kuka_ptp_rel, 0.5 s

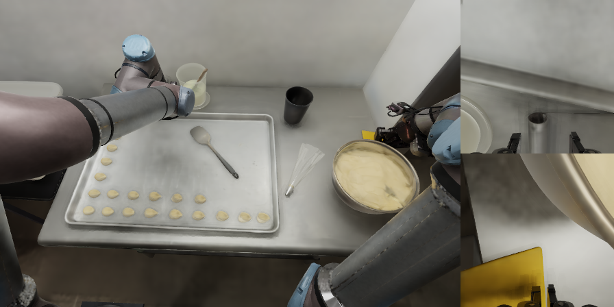R joints 50 -64 106 -128 -69 -30, 582 -488 36, 19 31 -93, 13 93 34, 8. L joints 75 -55 92 -144 -81 -25, 754 285 63, 34 8 -94, -22 98 0, 50. Camera 87 -8 752, 53 3 -85, 4 -100 -1

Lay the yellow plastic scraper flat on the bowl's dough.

R: PTP_REL {A1 -5.19, A2 4.27, A3 -5.73, A4 12.61, A5 8.34, A6 -8.79}
R: GRIP(13.9)
L: GRIP(50.1)
